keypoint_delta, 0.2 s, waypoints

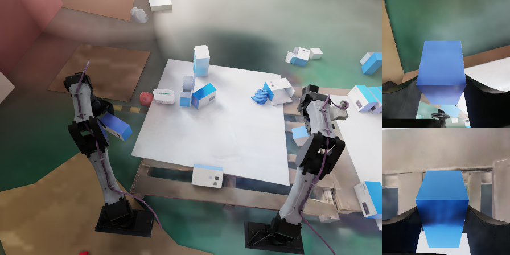R 600 800 511, 76 64 -11, -13 -2 -99, 61. L -388 823 572, 5 100 4, 52 -6 85, 62. Camera 1025, 2 84 55, 100 -2 0

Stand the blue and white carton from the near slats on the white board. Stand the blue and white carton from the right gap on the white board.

R480485494476520497490518526 L534499496492503480514498503
